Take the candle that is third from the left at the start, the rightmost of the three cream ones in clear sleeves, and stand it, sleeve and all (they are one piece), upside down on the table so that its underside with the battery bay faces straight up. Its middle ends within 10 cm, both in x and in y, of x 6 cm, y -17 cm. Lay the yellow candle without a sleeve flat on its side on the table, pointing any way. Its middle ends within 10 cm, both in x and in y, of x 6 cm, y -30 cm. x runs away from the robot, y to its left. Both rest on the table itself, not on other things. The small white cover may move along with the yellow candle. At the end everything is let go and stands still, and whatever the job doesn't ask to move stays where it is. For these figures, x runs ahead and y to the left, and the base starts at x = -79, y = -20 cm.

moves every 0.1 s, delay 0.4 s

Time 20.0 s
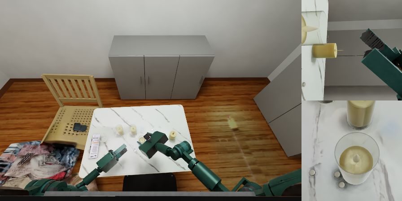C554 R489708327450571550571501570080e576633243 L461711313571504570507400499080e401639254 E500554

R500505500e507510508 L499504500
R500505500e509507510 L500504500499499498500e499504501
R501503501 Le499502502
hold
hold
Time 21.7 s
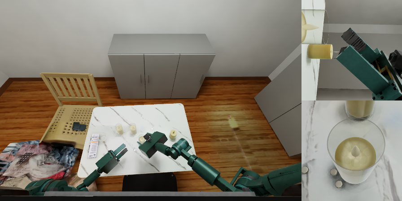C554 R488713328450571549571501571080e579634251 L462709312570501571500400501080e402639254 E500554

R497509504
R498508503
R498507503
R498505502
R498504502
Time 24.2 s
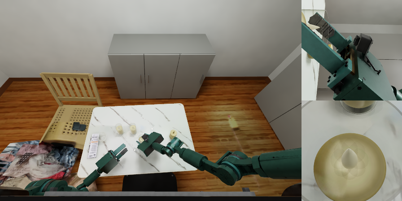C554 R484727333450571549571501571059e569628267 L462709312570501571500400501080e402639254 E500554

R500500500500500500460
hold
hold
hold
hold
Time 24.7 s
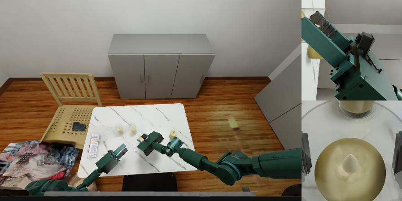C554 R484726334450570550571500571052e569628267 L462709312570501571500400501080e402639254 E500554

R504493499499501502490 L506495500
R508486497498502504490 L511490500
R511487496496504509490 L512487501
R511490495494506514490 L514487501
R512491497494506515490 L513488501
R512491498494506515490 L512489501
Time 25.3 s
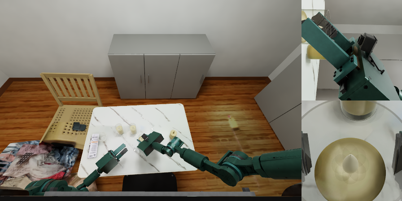C554 R485724333448569550572504570052e573629268 L463709312570501571500400502080e402639254 E500554

R512491498494506515490 L512490501
R511492497495506514490e527506504 L512490501e508493550
R507495499497504509490e519509499 L507494501e504496551
R508498497496504510490 L506492507e504497531
R510495496494505514490 L510492503
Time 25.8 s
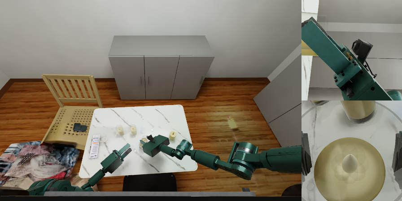C554 R490725330436559549574533558052e587633272 L470708313570501571500400501080e406639257 E500554

R513495496494506515490 L511493502501501500500
R513494497494506515490 L511493502
R513494496494506515490 L510495501
R512494496494506515490 L510496502
R512494496494507515490 L510496501
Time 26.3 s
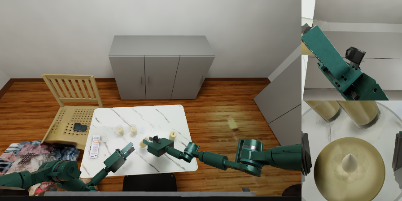C554 R495721329428548551569555547052e595634273 L475703313571501571500400501080e409635270 E500554

R512494496494507515490 L509496501e498500506
R512494496494506516490 L509497502e496501505
R510493496494506516490 L508498502
R510492496494506515490e477497501 L508498502
R509491496494506516490e490505496 L508498501
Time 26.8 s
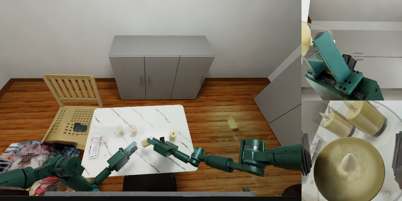C554 R503717327423532555555578531052e597634273 L481700314571500571500400500080e411634273 E500554

R509492497494507516490 L508498501
R512494497494507515490 L507499503
R512494496494506515490 L506500502e495505505
R509492496494506515490e501511491 L505500501e493507509
R506496498496504509490 L503501502
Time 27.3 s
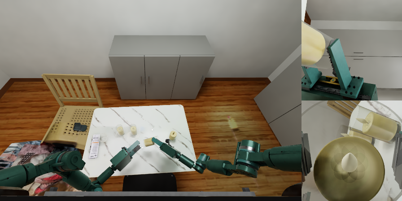C554 R507710326423515562531594516052e591633272 L484698314571501570500400501080e412632276 E500554

R505495498497503508490 L503500501
R505493499496504510490 L503500500
R505494498496505510490 L503501500
R504494498498503506490 L502500501e494504500
R501494499 Le492505500
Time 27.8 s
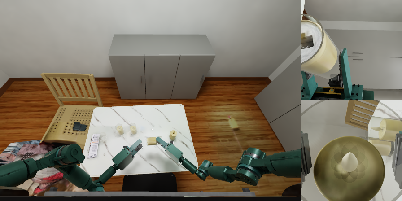C554 R512705324426505568511599504052e591635267 L487695315571500571500400501080e411632280 E500554

R501494500e532509487
R501494499e536509485
R502497496e525506492 L501501499
R501497499e516504496
R501497500e514504497
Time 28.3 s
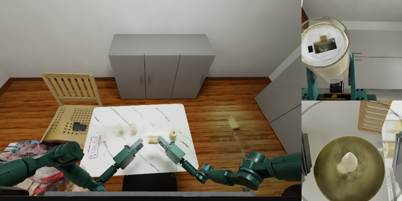C554 R513699325430499571500600501052e593636263 L488694315571500571500400500080e410632280 E500554

R501497500e513504497 Le494504501
R501497499e512504497 Le493504500
R501497500e511503498
R501497500499500501490 L500501501
R501497500
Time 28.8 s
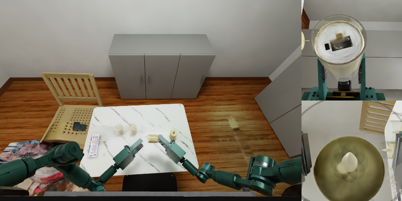C554 R514698324430501571501600500052e602638259 L489694315571500571499400501080e409632280 E500554

R501497499
R501497499
R501497500
R501497500 L501500500e494504500
R501498500 Le494504500
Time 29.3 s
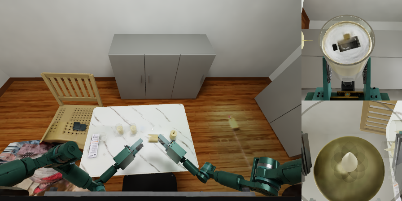C554 R514696324429501571500600499052e606638258 L488694315571500571500400500080e408633279 E500554

hold
hold
hold
hold
L505501501
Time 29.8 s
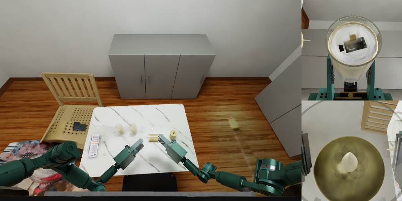C554 R514695324429501571500600499052e608638257 L489694315571500571500400501080e407633279 E500554

L511501503
L508501502
L508501502
L511501503
L512501503
L510501504e503503491
L509501504e502503492
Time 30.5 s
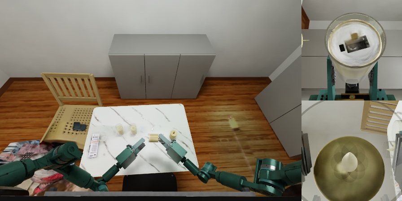C554 R514695324429501571500600499052e608638257 L492695317571500571501400500080e409633278 E500554

L507501503
L507501503
L505500502
L505500502
L505501503e502503493
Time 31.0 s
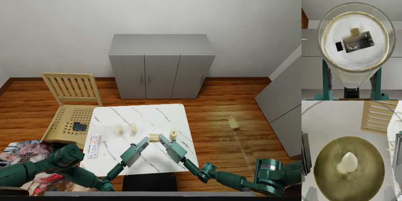C554 R515695324429501571500600499052e608638257 L497695319570500571500400500080e411634275 E500554

L505501503e501503492
L504501502
L503500503
L503500503500499499500
L504501502
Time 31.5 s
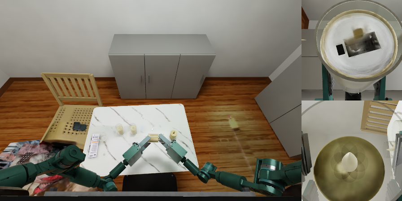C554 R515695324429501571500600499052e608638257 L500695320571500571500400500080e413634273 E500554

L504501501
L503500502
L503500502
L503500502
L503500503e498502497
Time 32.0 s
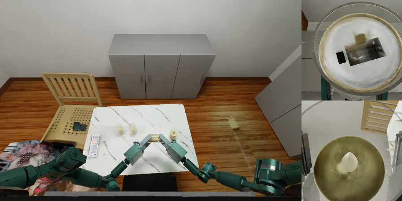C554 R515695324429501571500600499052e608638257 L501695322570500572500400500080e415634271 E500554

L503501503e498502496
L503501502
L502501501
L501501501500500500460
L501500500500500500460
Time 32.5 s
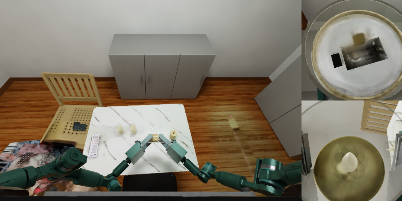C554 R515695324429501571500600499052e608638257 L503695323570499571499400500080e415635270 E500554

L501500500500500500460
L500500500500500500460
L500501500499500500460
L500501500499500500460
L500500500500500500460
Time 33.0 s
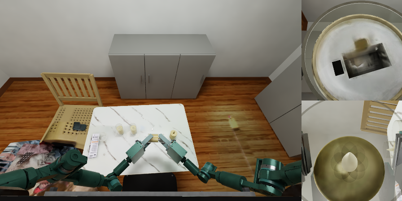C554 R515695324430501571502600500052e608638257 L503695323570499571499400500052e416635269 E500554

hold
hold
hold
hold
R500500500500501500529
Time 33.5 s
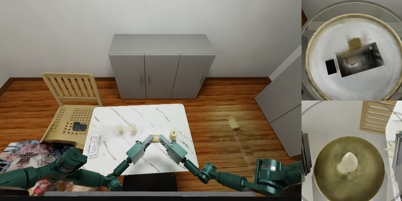C554 R515695323430501571501600499052e608638256 L503695323570500571500400500052e416635269 E500554

R500500500500501500529
R500501500500500500525
R500501500500500500514
R500501500
hold
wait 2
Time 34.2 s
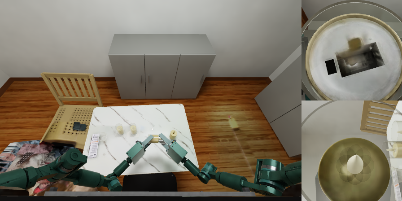C554 R515695323430501571501600499079e608638256 L503695323570500571500400500052e416635269 E500554

R506501497
R512501495
R512502495
R511501496
R512500495
R511501495
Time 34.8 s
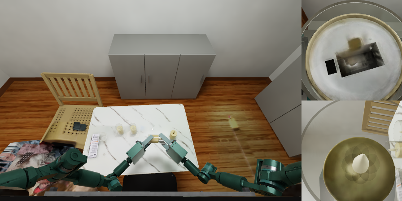C554 R517694323430499572499600500079e610638256 L503695323570500571500400500052e416635269 E500554

R512502495 L500502500501501503490
R513501495 L500504499502502506490
R511501495 L500504500502502505490e491501505
R511503497501499496500 L500506499504504509490e487500511
R513504499502498492500 L500508498506506514490
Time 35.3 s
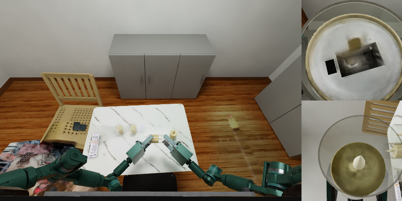C554 R522694321430500572500600500079e616638253 L504695322571501571501400500052e415634271 E500554

R509503500501499494500 L499505500504504509490
R508504501501499491500 L500505501504504509490
R509506503502497485500 L500509498506506514490
R510508505503497483500 L499509499506506516490
R510508506503497483500 L500509499506506516490
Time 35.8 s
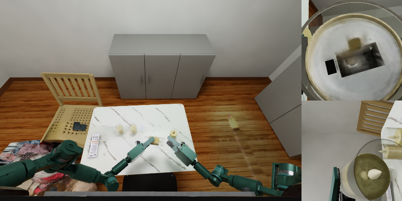C554 R529695320429504570507600501079e624637252 L503698321575509566518402492052e409633278 E500554

R509508506502497483500 L500509499506506515490
R509508507503497483500 L500510499506507515490
R508508507503497484500 L500510499506507516490
R507508507502497484500 L500509500507506516490
R507508507502497483500 L500509499507506515490
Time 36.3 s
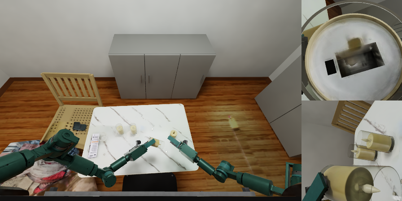C554 R532698322429522567536593507079e633635250 L504703320577523559543412478052e405630288 E500554

R507508507503498483500 L500509499506507516490e511486518
R507508506503498484500 L500509498506507516490e514485518
R507508506502497484500 L502508499506506515490
R507508507503497483500 L501509499506506516490
R506508507503497483500 L501510499506507516490
